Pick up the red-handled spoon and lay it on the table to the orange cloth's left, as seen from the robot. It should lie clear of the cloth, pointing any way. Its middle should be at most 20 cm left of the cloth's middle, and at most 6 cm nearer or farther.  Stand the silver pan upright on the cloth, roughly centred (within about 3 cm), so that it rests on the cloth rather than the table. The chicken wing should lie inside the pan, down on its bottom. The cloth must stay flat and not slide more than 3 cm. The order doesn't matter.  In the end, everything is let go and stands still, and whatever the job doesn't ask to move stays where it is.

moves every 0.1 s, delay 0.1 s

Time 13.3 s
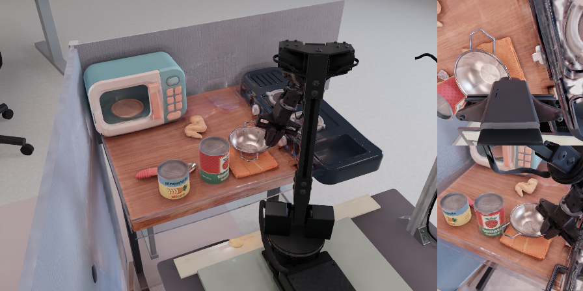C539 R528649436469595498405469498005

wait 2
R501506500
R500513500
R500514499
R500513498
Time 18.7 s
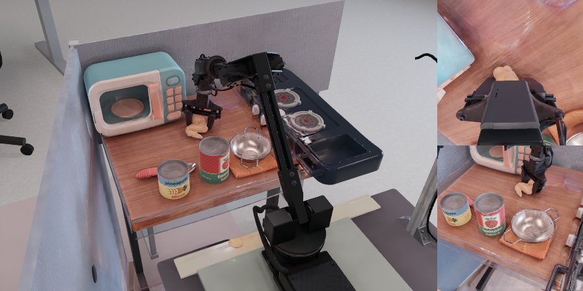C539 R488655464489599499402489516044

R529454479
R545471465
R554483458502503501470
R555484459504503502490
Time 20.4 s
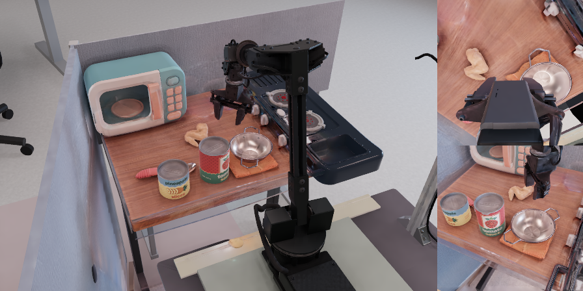C539 R503641450493600504409492540046

R453519520497516495505
R471526509497511496500
R486528500496506496500
R495518498497503497500
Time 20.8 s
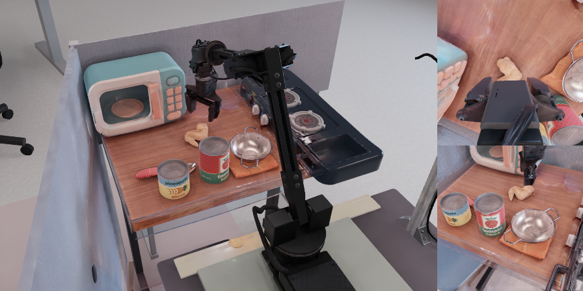C539 R490647457499600502420498559054

R498509498
R498503499
R498502499
R498502499
R498502499
R498502499
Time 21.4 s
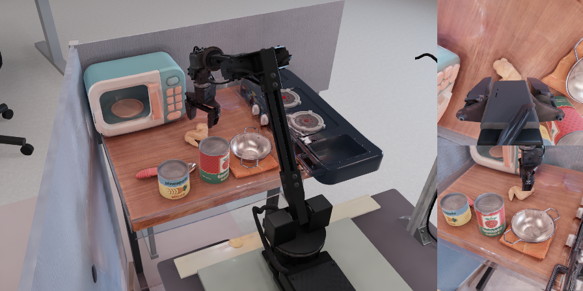C539 R490649457500600500420500560054

R499501499
hold
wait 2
R499509500
R497517499499500501500
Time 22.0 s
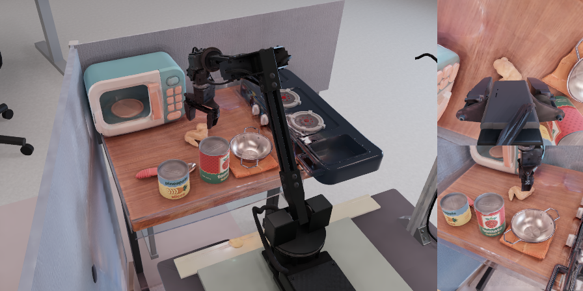C539 R489650456500600500420500560054

R497522499
R499524498
R500519498
R500514498
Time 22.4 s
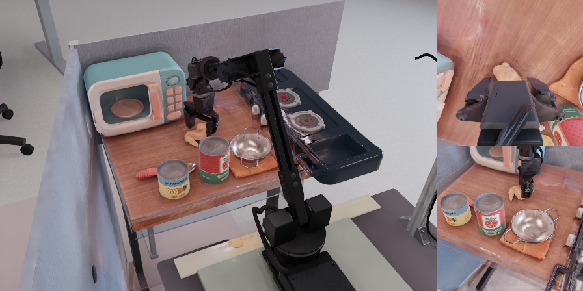C539 R489657457501600500420500560054

R499508499499500501460
R499503499499500501460
R500501499500500501460
R500502499500500500460
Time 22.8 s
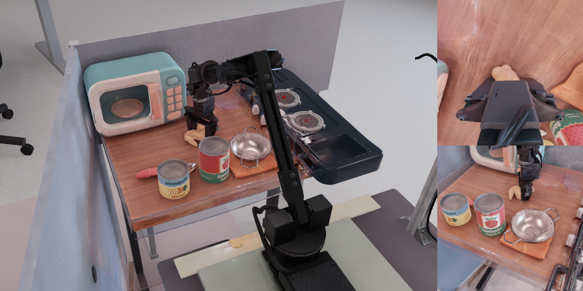C539 R489659457501600500420501560045

R499502500500500501460
R500502500
hold
hold
hold
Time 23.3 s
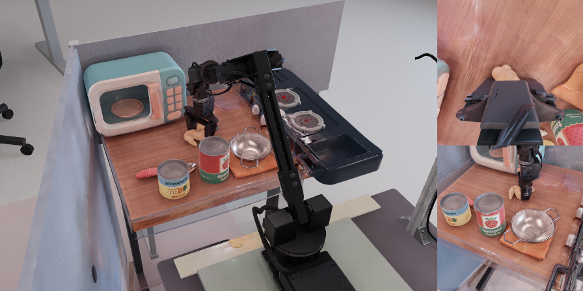C539 R489659457500600500420500560045

hold
R500490499
R500479499
R503461498
R506445498
R524452488
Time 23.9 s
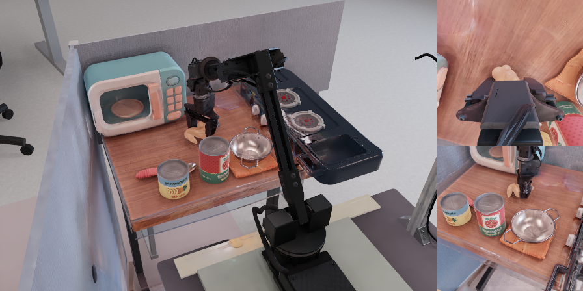C539 R489651455501600497420503559045

R542467476
R556479469
R561483472503504501490
R555493475503504500490
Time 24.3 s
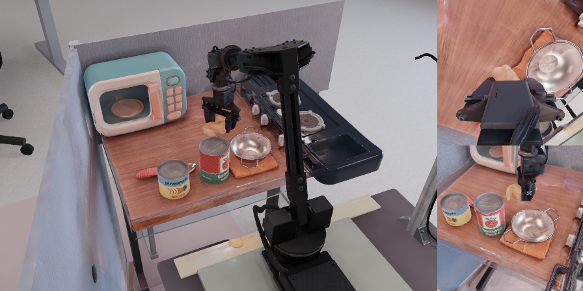C539 R503645444501600496418503556045

R548501479503504500490
R530508488503503500490
R516511497502503500490
R507506501
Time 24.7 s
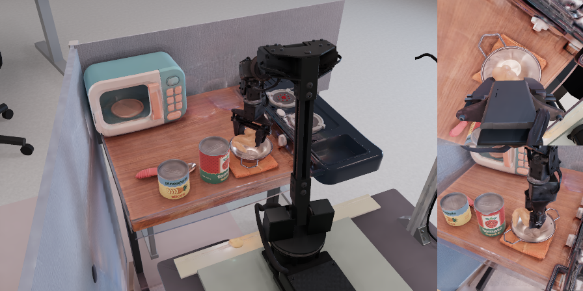C539 R517647436500600498419502558045

R504501502
R503498502
R502498502
R502498502
R502498502
R502498501
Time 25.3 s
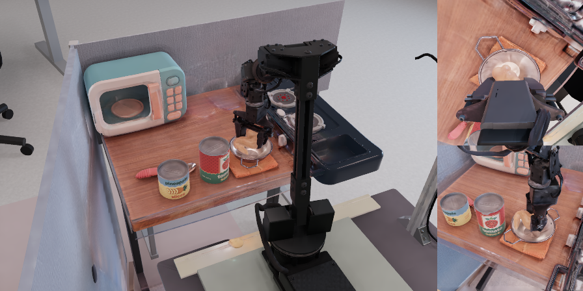C539 R518648436500600498419501559045

hold
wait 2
R500508500
R499516500
R499517499
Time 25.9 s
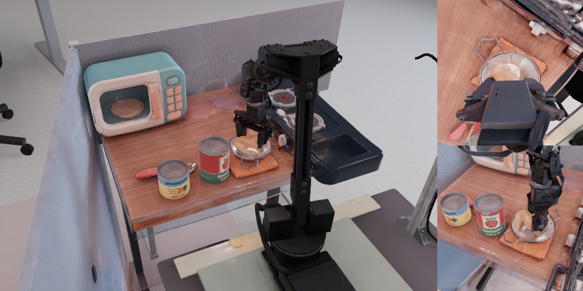C539 R518650437500600501419499559045

R500516497
R500509499500500500514
R500505498500500500510
R499502498499500500509
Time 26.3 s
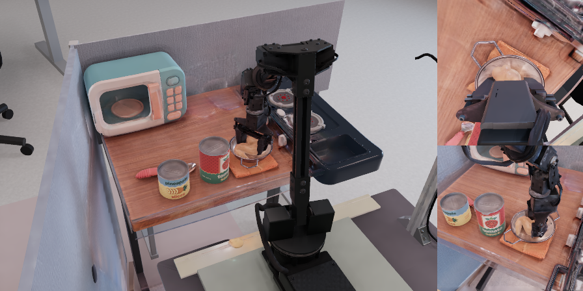C539 R518654437500600500419500559049

R499502499
hold
hold
R499493500
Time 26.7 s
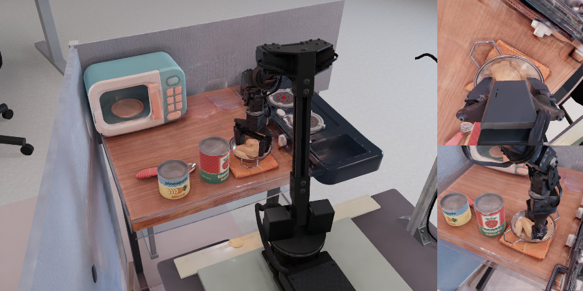C539 R518654437500600500419500559053

R499484500
R499470500
R499459501
R499455502
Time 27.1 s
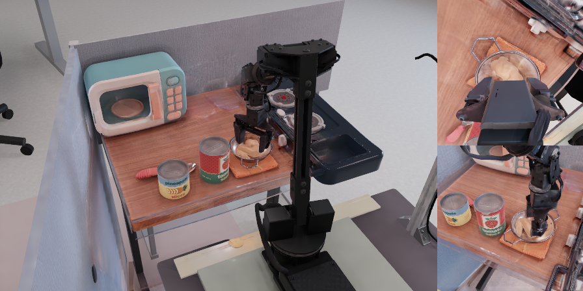C539 R518648436500600497419502559053

R500458501
R500467501
R500476501
R501486500
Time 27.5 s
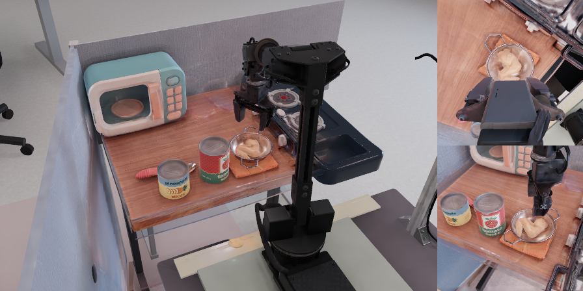C539 R518634437499600498419501559053

R501493499
R501496499
R501497499
R501497499
R501497499
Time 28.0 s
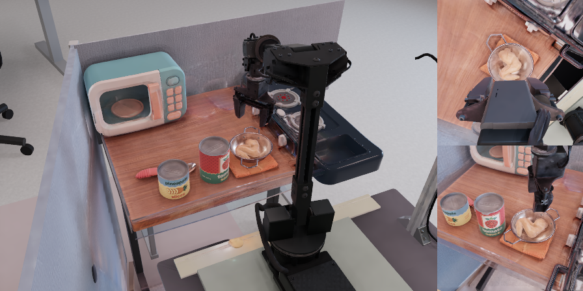C539 R518633437499600499419500559053

R501497500
R500498500
hold
hold
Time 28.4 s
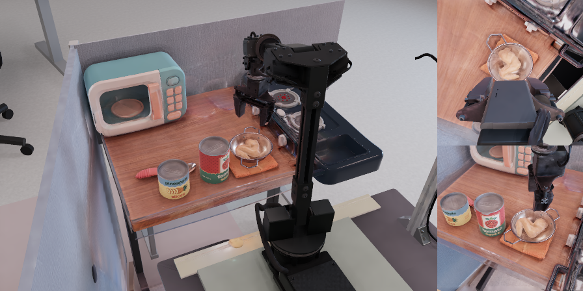C539 R518633437499600499419500559053

hold
hold
hold
hold
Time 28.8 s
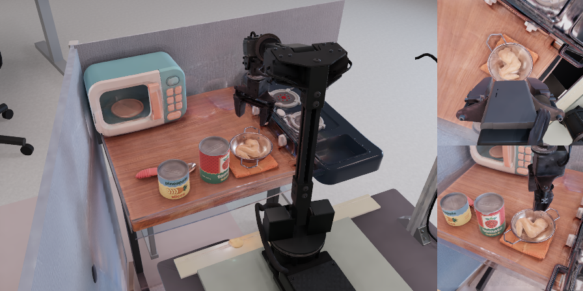C539 R518633437499600499419500559053

hold
hold
hold
hold
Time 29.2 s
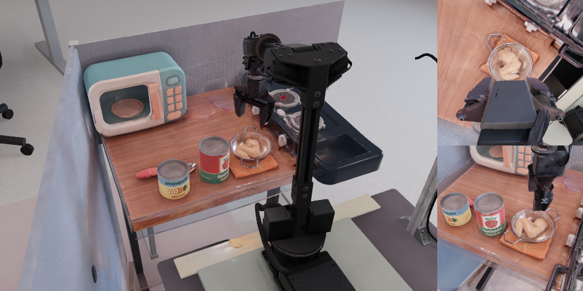C539 R518633437499600499419500559053

hold
hold
hold
hold
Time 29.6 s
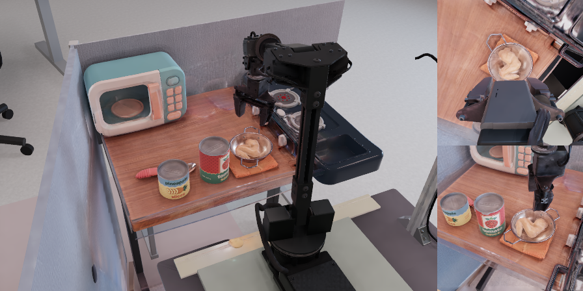C539 R518633437499600499419500559053

done
